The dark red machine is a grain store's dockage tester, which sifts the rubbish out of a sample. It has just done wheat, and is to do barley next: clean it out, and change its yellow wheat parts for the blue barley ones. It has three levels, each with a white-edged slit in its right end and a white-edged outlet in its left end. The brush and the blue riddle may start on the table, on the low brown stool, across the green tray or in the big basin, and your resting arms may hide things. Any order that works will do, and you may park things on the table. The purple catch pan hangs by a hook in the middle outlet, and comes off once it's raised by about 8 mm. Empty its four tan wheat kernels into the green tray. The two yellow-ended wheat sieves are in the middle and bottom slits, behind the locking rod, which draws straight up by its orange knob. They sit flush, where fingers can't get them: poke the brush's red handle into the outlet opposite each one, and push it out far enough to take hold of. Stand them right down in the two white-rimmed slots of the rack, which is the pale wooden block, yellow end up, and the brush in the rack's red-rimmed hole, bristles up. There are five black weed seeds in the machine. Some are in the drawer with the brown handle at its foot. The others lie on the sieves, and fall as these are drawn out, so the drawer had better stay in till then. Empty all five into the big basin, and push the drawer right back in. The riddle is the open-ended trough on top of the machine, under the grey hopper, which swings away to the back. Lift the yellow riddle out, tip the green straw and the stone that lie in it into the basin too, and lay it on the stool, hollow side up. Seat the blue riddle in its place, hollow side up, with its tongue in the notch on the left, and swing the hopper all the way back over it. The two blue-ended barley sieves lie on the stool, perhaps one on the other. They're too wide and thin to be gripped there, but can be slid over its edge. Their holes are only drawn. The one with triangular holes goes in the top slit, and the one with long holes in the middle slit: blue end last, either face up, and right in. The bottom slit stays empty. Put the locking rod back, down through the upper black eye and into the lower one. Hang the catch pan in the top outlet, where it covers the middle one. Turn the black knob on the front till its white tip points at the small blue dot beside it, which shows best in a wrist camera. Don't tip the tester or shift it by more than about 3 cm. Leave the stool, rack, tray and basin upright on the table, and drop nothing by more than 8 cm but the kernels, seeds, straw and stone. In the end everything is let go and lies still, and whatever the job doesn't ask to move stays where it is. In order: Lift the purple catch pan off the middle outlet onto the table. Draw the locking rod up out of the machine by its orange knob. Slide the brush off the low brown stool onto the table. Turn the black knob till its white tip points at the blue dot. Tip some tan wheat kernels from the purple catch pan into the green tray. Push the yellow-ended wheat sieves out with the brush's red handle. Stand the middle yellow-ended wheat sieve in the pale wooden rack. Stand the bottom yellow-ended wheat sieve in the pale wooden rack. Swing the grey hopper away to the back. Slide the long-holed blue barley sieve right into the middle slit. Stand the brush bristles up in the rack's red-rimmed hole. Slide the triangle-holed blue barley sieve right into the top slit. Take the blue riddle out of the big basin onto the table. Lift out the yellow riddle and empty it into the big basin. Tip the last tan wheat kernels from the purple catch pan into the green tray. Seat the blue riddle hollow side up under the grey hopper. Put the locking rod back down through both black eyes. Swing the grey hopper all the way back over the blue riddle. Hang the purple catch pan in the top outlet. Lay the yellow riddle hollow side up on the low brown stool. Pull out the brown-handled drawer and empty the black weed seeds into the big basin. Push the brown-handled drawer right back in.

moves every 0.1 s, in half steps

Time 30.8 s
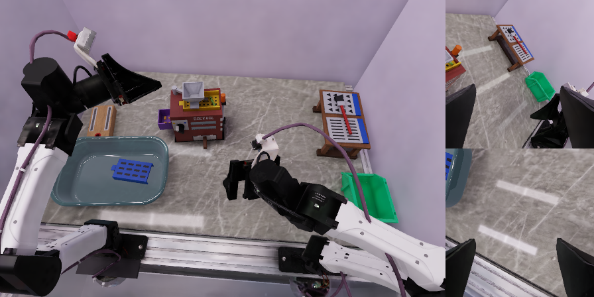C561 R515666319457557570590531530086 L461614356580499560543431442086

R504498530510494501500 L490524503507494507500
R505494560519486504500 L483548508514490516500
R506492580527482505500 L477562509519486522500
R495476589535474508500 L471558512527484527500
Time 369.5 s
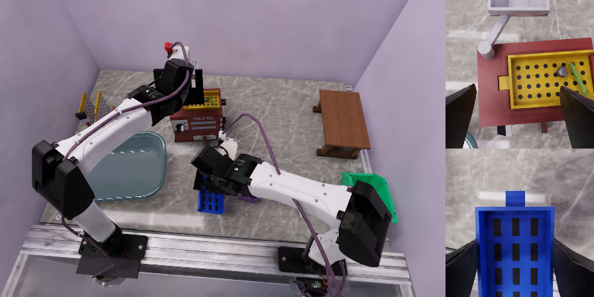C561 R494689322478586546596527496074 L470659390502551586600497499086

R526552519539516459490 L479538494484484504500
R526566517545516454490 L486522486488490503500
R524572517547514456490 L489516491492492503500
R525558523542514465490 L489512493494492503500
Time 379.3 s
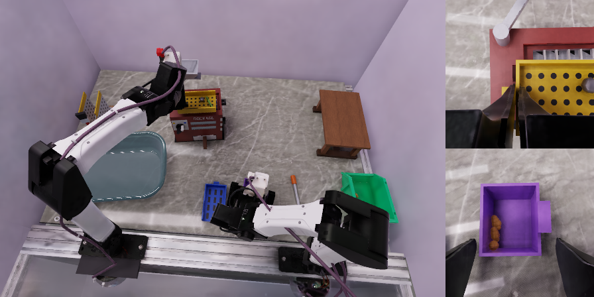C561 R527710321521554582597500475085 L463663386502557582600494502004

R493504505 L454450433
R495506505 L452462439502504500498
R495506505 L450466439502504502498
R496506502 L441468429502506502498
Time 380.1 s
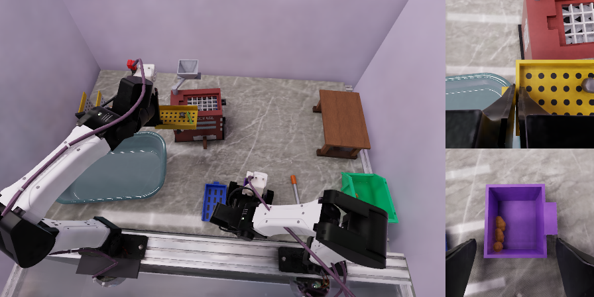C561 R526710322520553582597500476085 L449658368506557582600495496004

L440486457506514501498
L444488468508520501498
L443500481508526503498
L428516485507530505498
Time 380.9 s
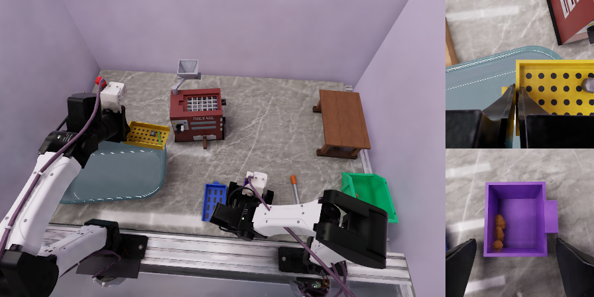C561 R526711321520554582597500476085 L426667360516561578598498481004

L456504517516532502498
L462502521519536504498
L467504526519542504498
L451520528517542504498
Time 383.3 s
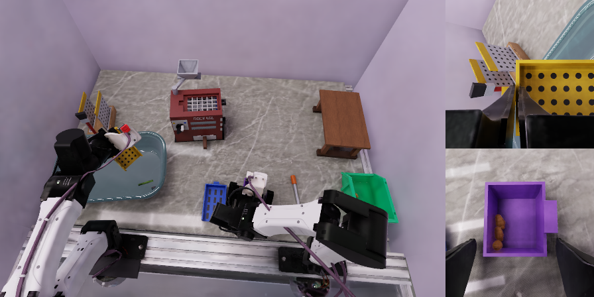C561 R526711321520554582597500476085 L416667356516541590551575457004

L501454494532488530498
L502456496527492523498
L494452499526490519498
L492454501526490517498
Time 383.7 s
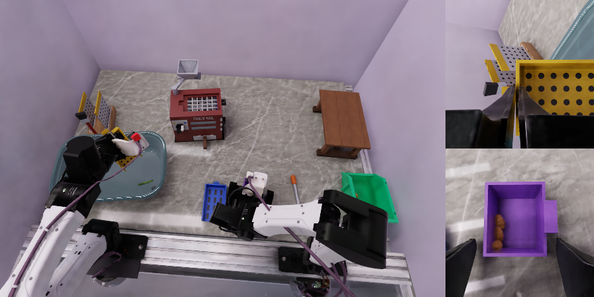C561 R526711321520554582597500476085 L418666354511536593542583463004

L498458498524492517498
L505458495524494517498
L503454496526494517498
L500454498526492515498
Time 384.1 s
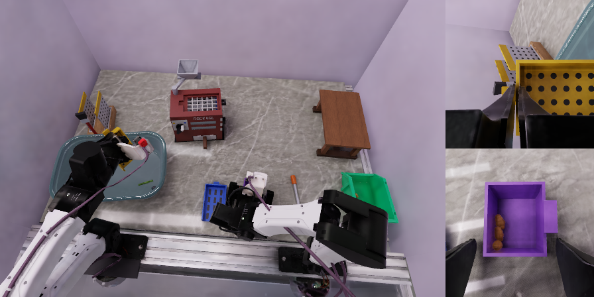C561 R526711321520554582597500476085 L420665353509532594534588467004

L494460499521492510498
L490460501519492504498
L488462503516492500498
L492466503516494498498
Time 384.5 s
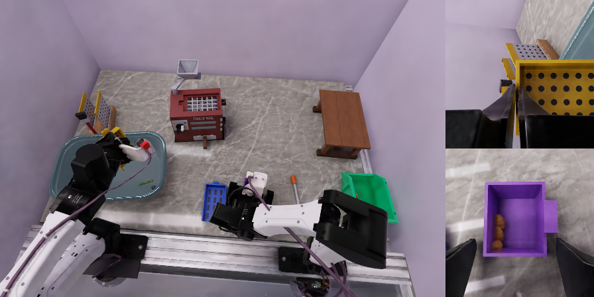C561 R526711321520554582597500476085 L420664352507530595531590470004

L495466505516494498498
L497466504516496498498
L496470502514498498498
L498478502510498499498
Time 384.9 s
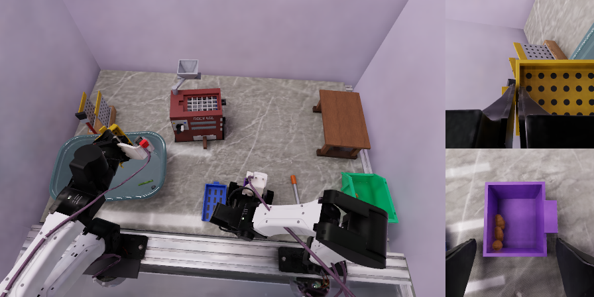C561 R526711321520554582597500476085 L419660353505524597532591475004

L500488500
L500498502
L500504500
L500506500
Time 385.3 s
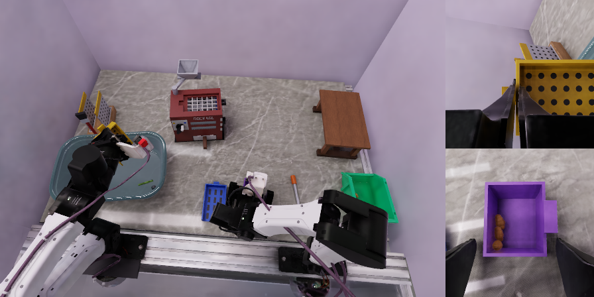C561 R526711321520554582597500476085 L419659353505522598533592478004

L500508500
L500506500
L502506500
L500506500
L500506500
L500504500
L502504500
R500498500500500500460 L487512510488502487498
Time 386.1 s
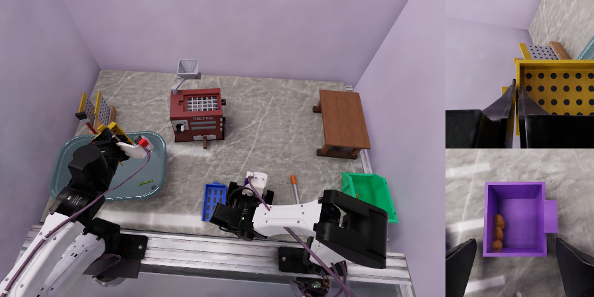C561 R526711321520554582597500476080 L419659353505522597532592477004

R500498500502500500460 L474520517479502474498
R500500500500500500460 L461524525473502461498
R498500500500500500460 L465514528472504451498
R500500502500502500460 L485502530475510445498
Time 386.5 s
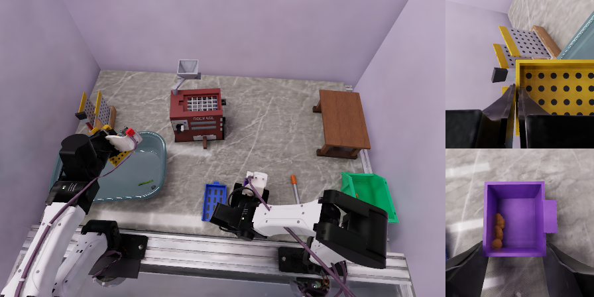C561 R526711321520554582597500476055 L409666357503537593545582466004

R498498500502500500460 L495498529477512442498
R506470503502504500490 L521486522481512444498
R517442504502508498490 L538484518481508446498
R519428506504510498490 L548482510484508454498
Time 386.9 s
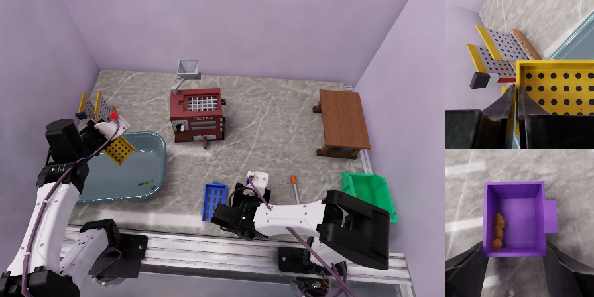C561 R528708321522555581597497475055 L408668360513545588562566457004

R530422513506518499490 L567474502487500457498
R548434516508526497490 L586470496487496459498
R573442517509532491490 L604464492485492461498
R579442519511534491490 L596462493486484463498
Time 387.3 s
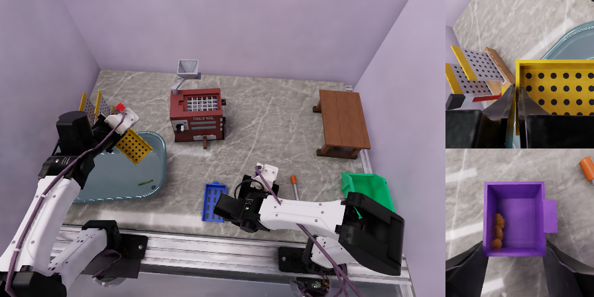C561 R535701322533554578593496464055 L423666360524548584569552450004

R577438519513534490490 L582464492484476464498
R573434519515534492490 L575468491484474466498
R552446516513524494490 L549472492488474471498
R554448516513524492490 L552468494489474473498
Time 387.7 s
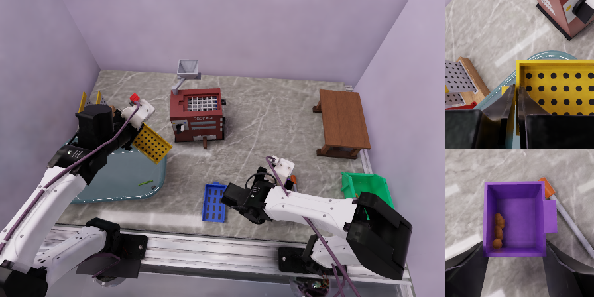C561 R546695324547550572586494449055 L436664359527552581577539449004

R556446515513524492490 L558464495488474471498
R565440520515530492490 L574458495488476469498
R551446518513524492490 L560462497493480473498
R552448514513522492490 L556464495491478473498
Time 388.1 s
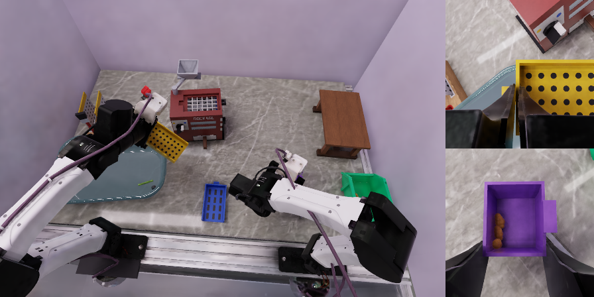C561 R554690325558547566577492437055 L448662358529554579583528451004

R556450509513524490490 L558466495489476473498
R566446510513528490490 L576460497488476469498
R554452510513522492490 L564462496493480473498
R553452508513522490490 L560470497493478475498
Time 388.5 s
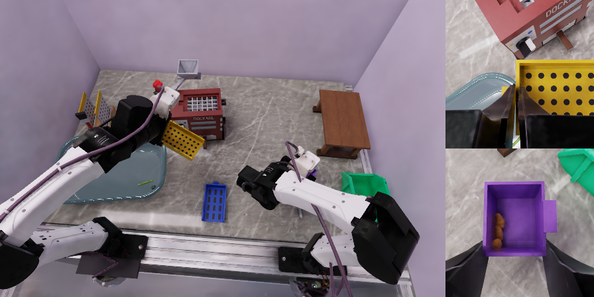C561 R563686326569543558568491427055 L459660358530556577587516454004

R557454505513522490490 L560476499491478475498
R565454504513526488490 L579478501491478473498
R553458506513522490490 L565478502493482477498
R553460502513520490490 L561490505495482478498
